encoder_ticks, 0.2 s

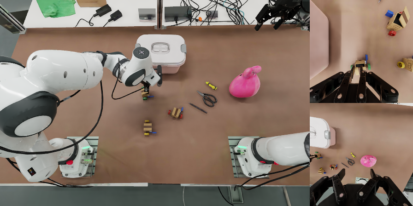R joints 8 -3 -2 -99 2 89 0, 511 -461 428, -13 2 -99, 10 -99 -3, 84. L joints -52 21 3 -121 -3 143 42, 386 96 88, 0 -1 -100, -100 -2 0, 19. Camera -8 36 932, 32 1 -95, -1 -100 -1
2140,2013,2022,927,2068,3061,2050,84,1458,2284,2086,666,2014,3675,2526,19

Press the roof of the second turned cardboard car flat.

2140,2013,2022,927,2068,3061,2050,84,1458,2293,2087,650,2018,3689,2530,18
